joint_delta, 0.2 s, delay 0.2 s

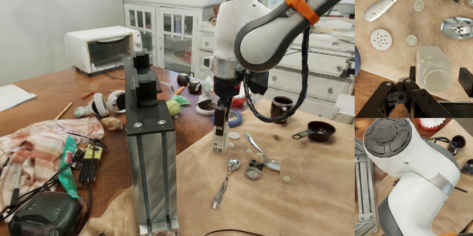R joints -8 19 5 -121 -2 139 -11, 577 -20 89, 0 2 -100, -17 99 2, 63. Camera 391 552 474, 44 -74 -51, -86 -51 0

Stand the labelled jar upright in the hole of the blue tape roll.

R507504493505481497525499
